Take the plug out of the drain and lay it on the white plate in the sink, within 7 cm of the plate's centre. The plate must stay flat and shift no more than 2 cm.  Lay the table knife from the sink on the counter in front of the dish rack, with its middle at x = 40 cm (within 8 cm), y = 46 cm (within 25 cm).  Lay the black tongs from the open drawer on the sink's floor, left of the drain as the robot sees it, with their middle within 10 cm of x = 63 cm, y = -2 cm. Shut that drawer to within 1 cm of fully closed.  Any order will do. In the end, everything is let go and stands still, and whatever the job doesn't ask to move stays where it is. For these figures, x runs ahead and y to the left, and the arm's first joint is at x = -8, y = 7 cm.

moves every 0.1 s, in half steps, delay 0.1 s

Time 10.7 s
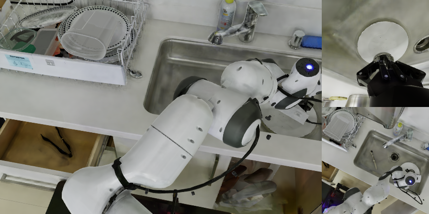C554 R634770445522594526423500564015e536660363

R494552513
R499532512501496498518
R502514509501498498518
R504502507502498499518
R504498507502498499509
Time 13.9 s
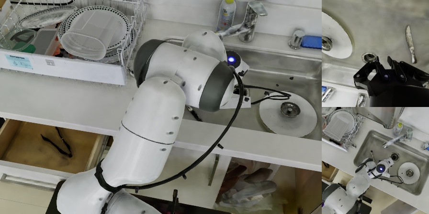C554 R561769458512595530401513496038e514632367

R368490488475444501500
R383492486467444505500
R398492486464444508505
R406490493462444508505
R428492495469454505500
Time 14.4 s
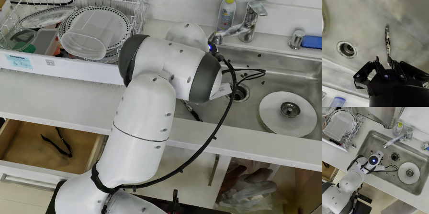C554 R538770460501598519408508463040e508629368

R447494495474464503500
R472498490481478501500
R492502485486488498500
R503504484488494497500
R507504483490496497500
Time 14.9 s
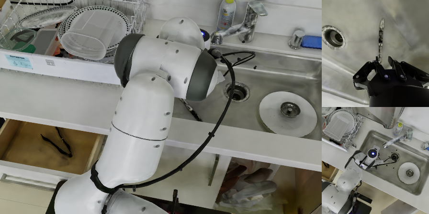C554 R529769461495599510416501446043e506629369

R507504483490496497500
R507502483490498497500
R508500486492498498500
R509500490
R506500493
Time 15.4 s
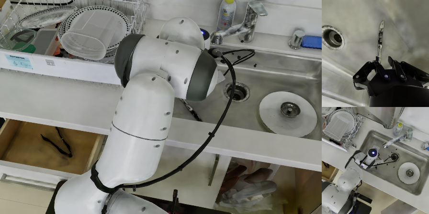C554 R529769460495600506417500444043e506629369

R503500497
hold
hold
hold
R502528501506504502500
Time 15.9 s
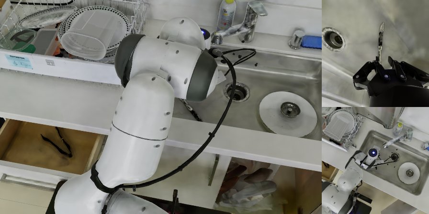C554 R530769459496600505417500445043e507630370

R506558502511506505500
R507576504513506506500
R507584506514506508500
R501574511512504508500
R497560518511502505500
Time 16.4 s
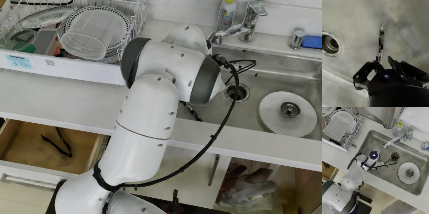C554 R531779457495600507415499447043e509635371

R496538522511500505500
R493524523512498503500
R494516521510498503500
R495512517510498503500
R495512515510498503500
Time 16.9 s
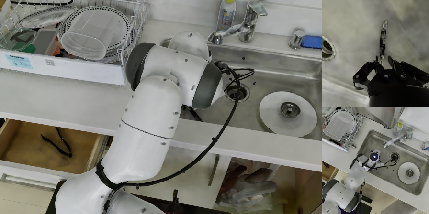C554 R531786458494600508415499448043e511640373

R495514515510498503500
R495512515510498503460
R495508515510498503460
R495504515510498503461
R498500514510498503471e507502498
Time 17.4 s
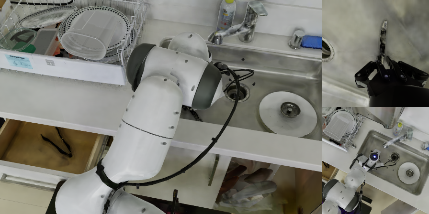C554 R531787458494600507415499448019e511641374

R498502514510498503481
R497502512510498503486
R497502512510498503486
R497502512510498503486
R497502512510500503490
R497502512510500503490
R496502507508500502490
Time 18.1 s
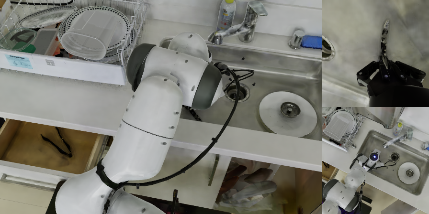C554 R531787459494599510415500448015e511641374

R495502503
R496480499
R495458496
R495440494
R496424493
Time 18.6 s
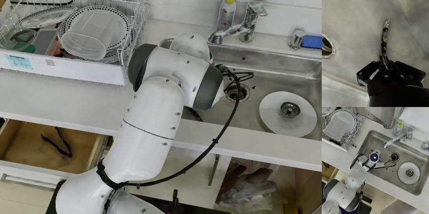C554 R531786461493599513415501448015e511641373

R497424489
R497430482
R494448477493500502490
R493464475493500502490
R493474475493500502490
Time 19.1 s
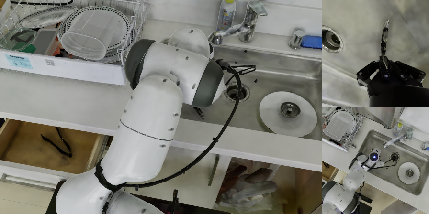C554 R531778462494599515415503448015e511636371

R494480477493500502490
R494480479493498502490
R495478482493498502490
R496480484493500502490
R497482489
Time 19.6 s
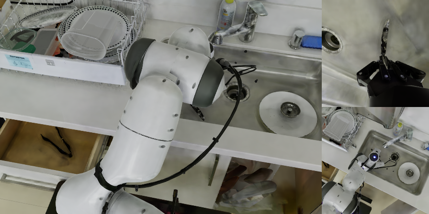C554 R531776460493599513415501447015e511634370

R498490493
R499498496
R501504498
R502506501
R503506503
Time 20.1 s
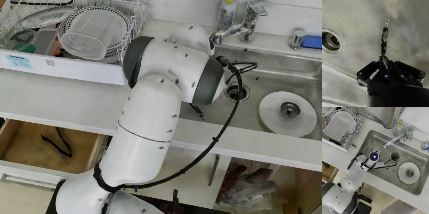C554 R530774459492599511415500447015e510632369

R503504505
R503504505
R503504505
R503504505
R503504505
R503504505
R495472494501492498490
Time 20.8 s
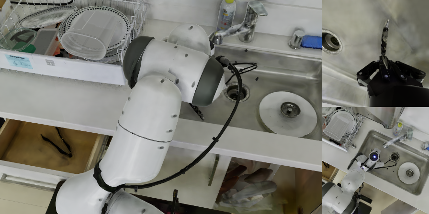C554 R530774459492599511415499448015e510631369

R489440486501484498490
R477394472501472498490
R465356456500462500490
R448340430500456500490
R440338407498452499490
R418372374499448498490
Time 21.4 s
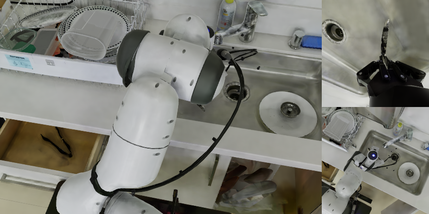C554 R525755456490599511425500433015e507619360

R400406352499448498490
R383446338499448498490
R376470334499450498490
R366482352501450496490
R361486371506452495490
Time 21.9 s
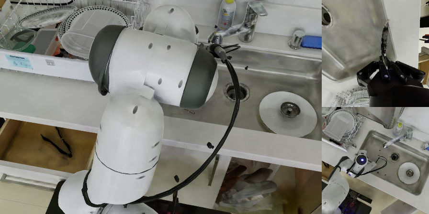C554 R503744433486599504449496414015e498603344

R351486406508462494490
R345486433508472494490
R338486469508480494490
R334488497507488496490
R332490517507492496490
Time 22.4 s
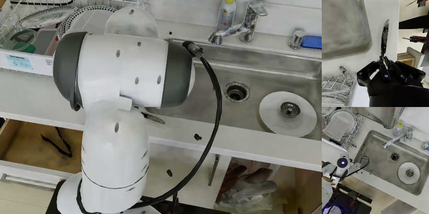C554 R472744421485599502465496406015e488597338

R333494528507492496490
R333498536507492496490
R330504546507490498490
R338508548506492500490
R348512549506492502490
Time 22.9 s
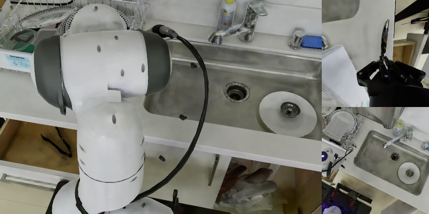C554 R440743423487599503469499405015e480599342

R389524542504494501490
R425534536
R464538529
R486538525
R496532522
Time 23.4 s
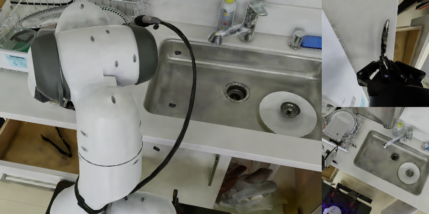C554 R425747426487599501471497404015e476604350

R496528522506498500490
R492518519506498500522
R490510518506496500522
R491504516508496500522
R493500517508496500512
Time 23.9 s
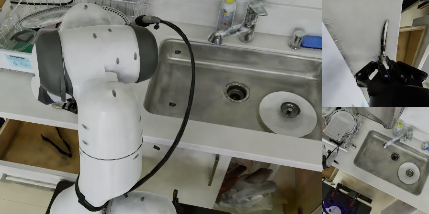C554 R425751427487599501471497404033e476606353

R494502515506496500500
R494502513506496500500
R495502511
R496502507
R496502505
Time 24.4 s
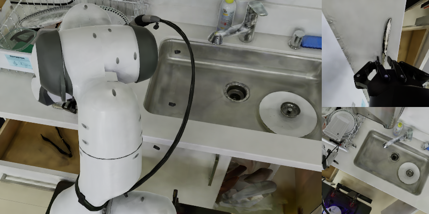C554 R425751428487599503472500404036e476606354

hold
hold
hold
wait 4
R497472491501502498500
R491442483
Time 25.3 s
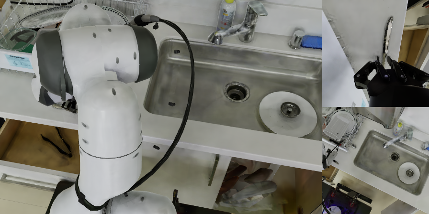C554 R424751429486599504472500404036e475606353

R469436443506516495500
R452438402511528493500
R438456363514536489500
R435472345516540488500
R450496360518540489494
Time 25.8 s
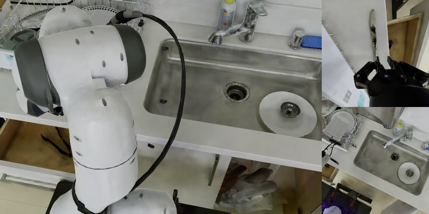C554 R412744416491599512458507410036e469601345

R472504398515534492494
R480518419514534494495
R491518445511528497500
R487544459512532495500
R493540473507524496500
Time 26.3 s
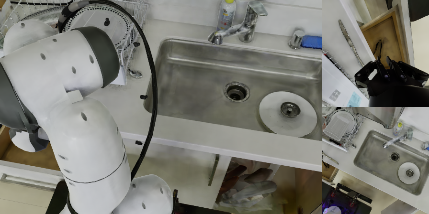C554 R405748400500598522441518421030e459600338

R484570476509530497500
R481588492510530495500
R480606504512532495500
R481598509510526495500
R485584514507520496500
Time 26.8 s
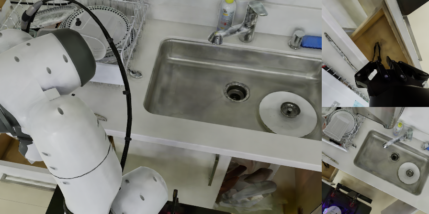C554 R403759396506596527430524433030e450604340

R489554516505512497500
R495528515502506499500
R499510512
R502500509
R503498505
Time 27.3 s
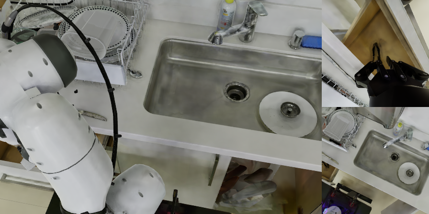C554 R401768398510595529426527438030e441611343

R503498503
hold
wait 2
R503518511500498500495
R502538521502494501495
R502558530502494501495
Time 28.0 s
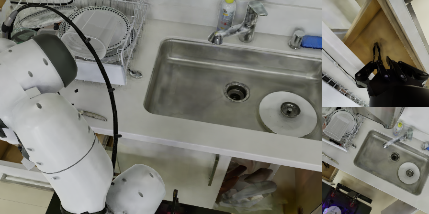C554 R401769399509595530427527438024e440613344

R501574532502494501500
R497580530
R494582527
R492576527
R491572524
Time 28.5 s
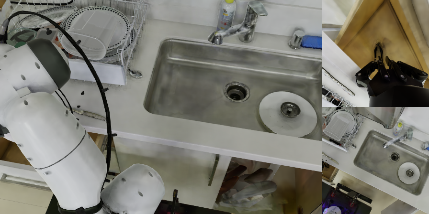C554 R403780404509595530428527436024e434621349

R492558521
R490548518
R492540514
R492534514
R493524508502498501477
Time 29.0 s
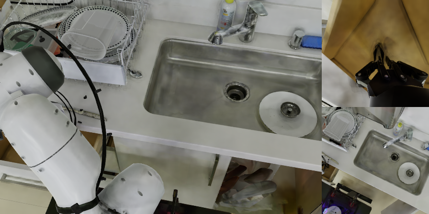C554 R403789407509595530428527436024e429629352

R494516507502498501477
R493510502502498501480
R494506500500500500488
R494506498500500500489
R496506499500500500489
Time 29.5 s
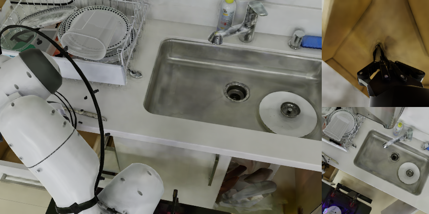C554 R403790408508595531428527436012e428631352

R496506499
R496506499
R499506498
R499506498
R499488489
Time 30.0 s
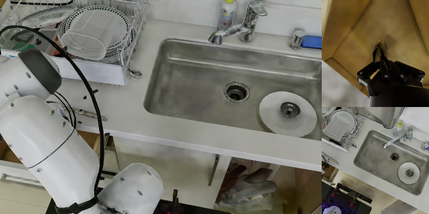C554 R402790408508595531429527435012e428631352

R497472482
R497456474
R497440468
R499432466
R505430470
R513440479
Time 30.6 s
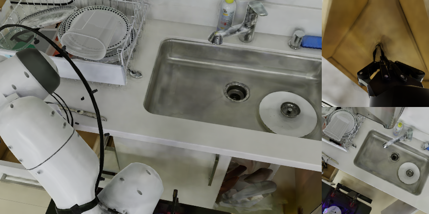C554 R399786405506595531428525436011e428629350

R517454484
R520464489502500494490
R519470491502500494490
R517472492502500492490
R516472494502500494490
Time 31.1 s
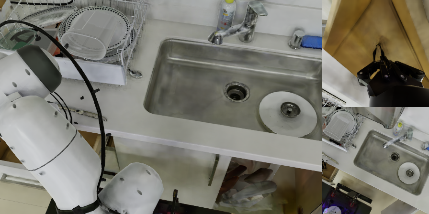C554 R400784403506595531428525436011e430625349

R510472495
R507476498
R504484499
R502494501
hold
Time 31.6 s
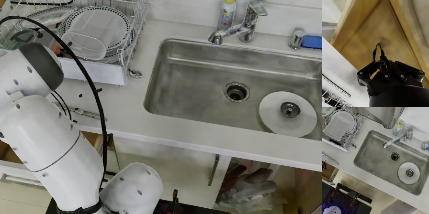C554 R401779403508595532428527436011e432622347

R499508502
R499508504
R497508503
R497508503
R495508503
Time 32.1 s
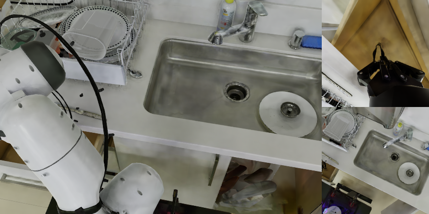C554 R402779403508595531428527436011e433621347

R495508503
R495506503
R495506503
R494504505
R495502503
R498502501
hold
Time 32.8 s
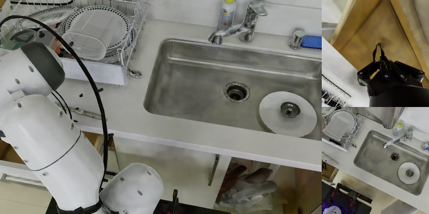C554 R402780403508595531428527436011e433622348

hold
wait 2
R490478476487486500490
R481456453475472501490
R477432429464458502490
R488410421460452501490
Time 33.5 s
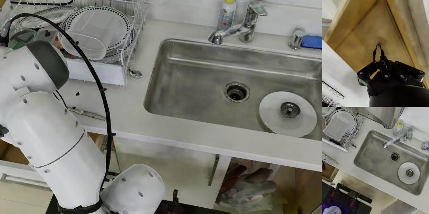C554 R396779398504597522435519427011e438620350

R507416440471460500490
R515408442470458497490
R516406438468454497490
R511380449466454501490
R513356469470458502490
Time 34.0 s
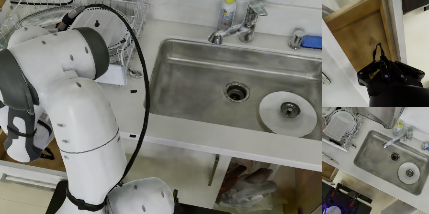C554 R392767389498600502453501411011e455612354

R527340493472460502490
R537334509474460503490
R566350530479464502490
R590368548483468501490
R625416564490478499490
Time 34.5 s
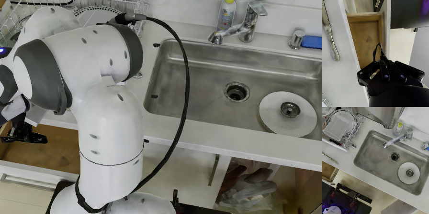C554 R396737392494598481477480405011e473601345

R648454571497486497490
R660484572500492494490
R665498570502494494490
R669504563502496494490
R677504559502496492490
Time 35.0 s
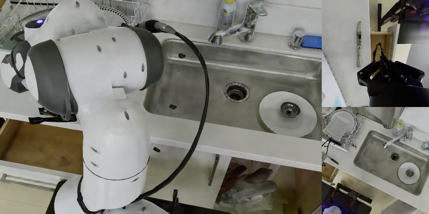C554 R420733406495598480482479404011e480598340

R681502549503496490490
R686500542503494488490
R688496533505494489490
R691494523505494489490
R692492513503494488490
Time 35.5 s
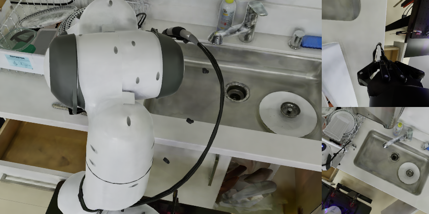C554 R455735418494598481482480404011e488598340

R694492505504494487490
R692492498504494487490
R691492496503494488490
R689490502503498488490
R686488513505500489490
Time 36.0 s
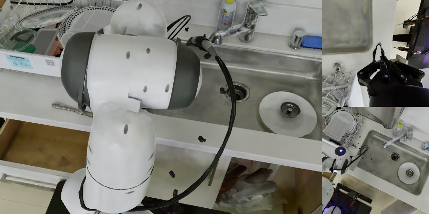C554 R489736420497598483482483403011e494598337

R678484540512520489490
R671484563517536491490
R648508585522550490490
R631534599524560490490
R590576606523562492490
